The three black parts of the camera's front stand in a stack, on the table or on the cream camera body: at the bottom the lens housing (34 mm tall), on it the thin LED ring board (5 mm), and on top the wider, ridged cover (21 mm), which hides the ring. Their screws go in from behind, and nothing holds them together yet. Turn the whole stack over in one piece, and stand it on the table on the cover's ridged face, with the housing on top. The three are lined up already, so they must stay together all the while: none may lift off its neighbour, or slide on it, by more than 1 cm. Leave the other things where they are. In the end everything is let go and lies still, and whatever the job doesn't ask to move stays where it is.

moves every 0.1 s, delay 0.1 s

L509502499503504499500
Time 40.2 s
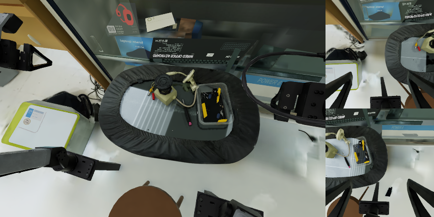C566 R562583284509589545597502477098 L394581330514587546596498474098

L518503499505509498500
L536506498511516495500
L549503499518522493500
L563505500522526489500
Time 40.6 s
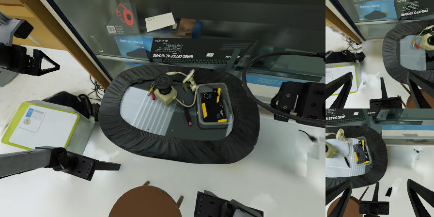C566 R562583284509589545597502477098 L402587328521586547593498462098

L570504504525528487500
L576507508525528484500
L579508510525527482500
L580513511522525481500
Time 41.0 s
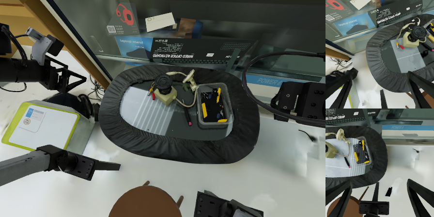C566 R562583284509589545597502477098 L423597326544575549577496437098

L581515512521523480500
L579515511520521479500
L578517511518520479500
L573520510517518479500
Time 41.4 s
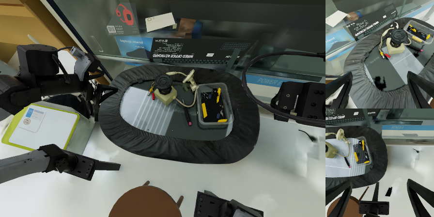C566 R562583284509589545597502477098 L445612325564563544559496420098

L570521509516517478500
L562524508515514479500
L557524508514512480500
L545518508513509483500
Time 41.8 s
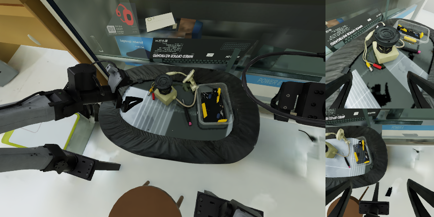C566 R562583284509589545597502477098 L462632325576554536546494412098

L535513508512506484500
L524499508511504486500
L517492506509503488500
L512481507508502490500
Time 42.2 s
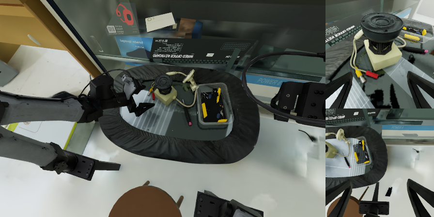C566 R562583284509589545597502477098 L469640328581545537543497410098

L509477508507501492500
L506483505505501494500
L505486504503501496500
L505487503503501496500
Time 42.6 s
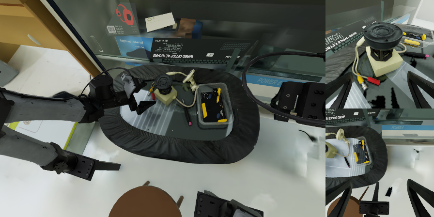C566 R562583284509589545597502477098 L470638328582542538543498410098

L505488503503501496500
L505488503503501496500
L505488503503501496500
L505489503503501496500
L505489503502501496500
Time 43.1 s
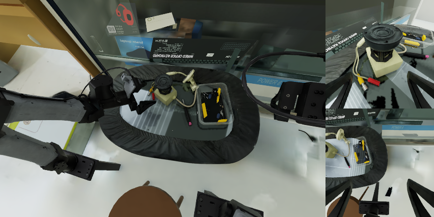C566 R562583284509589545597502477098 L470637329583541539543499410098

L504490502502501497500
L504492502501501497500
L504492501501501498500
L504492501501501498500
L504492502501501498500
L503492502
L504492502501501498500
L504492502501501498500
L504492502501501498500
L504492502501501498500
L504492502501501498500
L503493501
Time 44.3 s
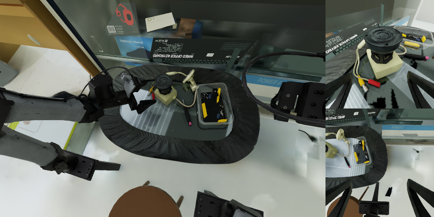C566 R562583284509589545597502477098 L471636329583540539543499410098

L502495500
L501497500
L501497500
L501497500
L501497500
L500498500
L500498500
L500498500
L501498499
L501498500
L501498500
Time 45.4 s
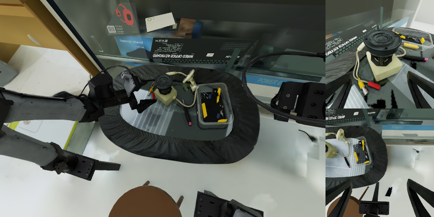C566 R562583284509589545597502477098 L471635329584539538542499409098

L500498500
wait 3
L504501501
L509504502
L518506505
L523511506
L518511506
L515508508
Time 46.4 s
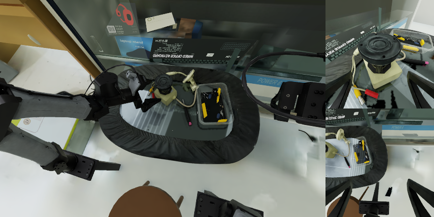C566 R562583284509589545597502477098 L478637330585539536540498408098

L513506509
L514506509
L512507507
L508508505
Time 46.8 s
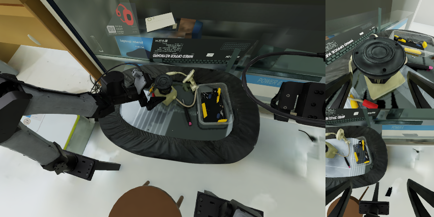C566 R562583284509589545597502477098 L482637332585538537540498409098

L507508505
L507508505
L508508505
L509508505
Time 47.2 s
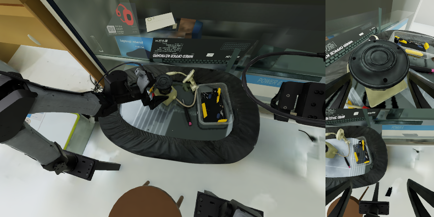C566 R562583284509589545597502477098 L485637333585538537541498409098

L506508504
L503509503
L500509502
L500509502
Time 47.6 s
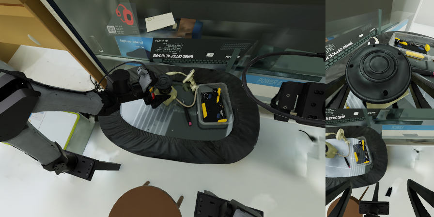C566 R562583284509589545597502477098 L486637334585538538541499409098

L500508501
L500506501
L500505501
L500505500
L500505501
L500505501
L500505501
L500505501
L500505501
L500505500
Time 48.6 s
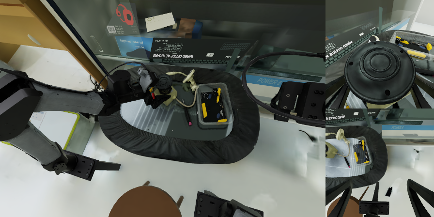C566 R562583284509589545597502477098 L485638334584539538542499409098

L500502500
hold
hold
hold
R495502502502494499500 L500500500500500500460
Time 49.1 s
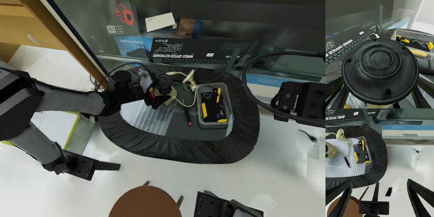C566 R562583284509589544597502477098 L485639334584539538542499409089

R490504504504489497500 L500500500500500500460
R482507509508479494500 L500500500500500500460
R477505514513470490500 L500500500500500500460
R472504519518462487500 L500500500500500500460
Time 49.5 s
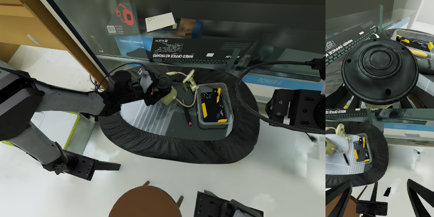C566 R559588284506589546599499489098 L485639334584539538542499409053

R470503523521458485500 L500500500500500500460
R469502526523457484500 L500500500500500500460
R468500528524456484500
R468499529526455484500
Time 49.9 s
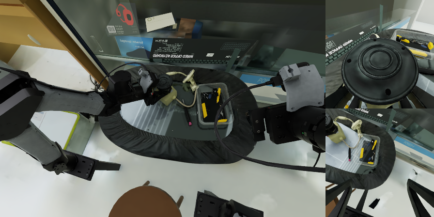C566 R551594287495581559596487526098 L485639334584539538542499409053

R467499529527455484500
R465499528529455484500
R462497527530455485500
R462496526532456486500
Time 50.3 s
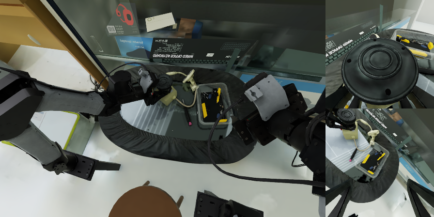C566 R541600294476568569573465559098 L485639334584539538542499409053

R461496525533457486500
R459499524534457488500
R458500524535458489500
R458499524536459490500 L501491501
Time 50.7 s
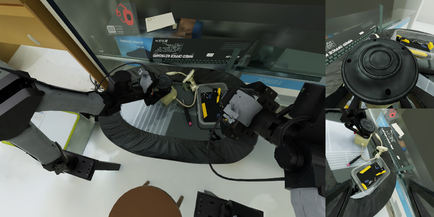C566 R532605299458556572547446570098 L485639334584539538542499409053

R458499523537459491500 L503482502501500499490
R456497521540460492500 L502470500501502499490
R455496519542461494500 L501457497502503498490
R453496517543462496500 L498443491502506497490
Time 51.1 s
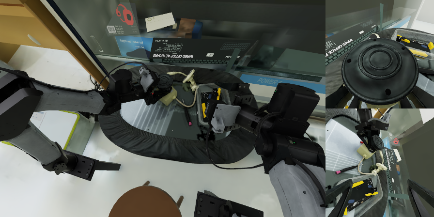C566 R521611305436540566518424563098 L486637334583541538542498409053

R453495517544463497500 L496436487503509497490
R453494516545465500500 L492448476502514498490
R453494514545467502500 L489464466501518500490
R456487514543472503500 L486485464499519502490
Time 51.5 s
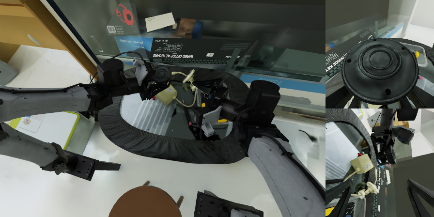C566 R508617312416520551501408539098 L486620329588537531533499406053

R460479514542476503500 L485498465498518503490
R470474509534482503500 L486504472498514503490
R479473507527487503500 L489503478499511502490
R490478501517493502500 L494495487501507500490
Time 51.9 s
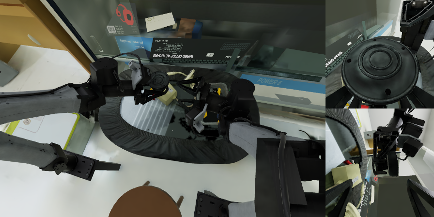C566 R498616316408504538499400510098 L484621322590540518521497402053

R495486499509496501500 L497489493502505498490
R497492498504498501500 L497488495502503497490
R497495499 L497488496502503497490
R497496499 L497488496502503497490
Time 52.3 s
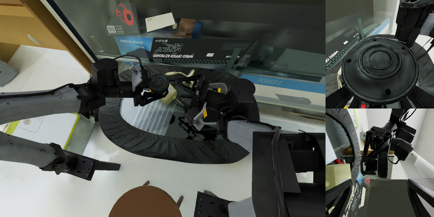C566 R498613316407501537500400502098 L484622321590541516519497402053

R497498499 L497488496502502497490
R497498499 L497488497502502497490
R497499499 L497488497502502498490
R497499499 L497488497502502497490
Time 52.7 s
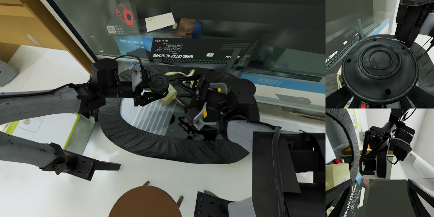C566 R498612316407500537500400501098 L484621321590540515518496402053

R497499499 L497488497502502497490
R497499499 L497488497502502497490
R497499499 L497488497502502497490
R497499499 L497488497503502497490
R497499499 L497488497502502498490
R497500499 L497492498
R498500499 L497496499
L497498499
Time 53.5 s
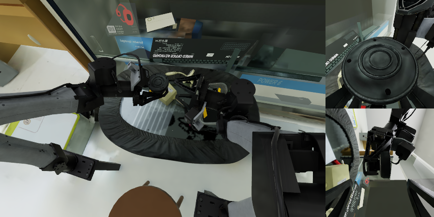C566 R497612316407500536501400502098 L484619320591538515517497402053

L497498500
L497498500
L497498500
L497498500
L497498499
L497498500
L497498499
L497498499
L497498500
L497498500
L497498500
R494501503 L499499500
R487503505500500499500 L500500500
R476503510
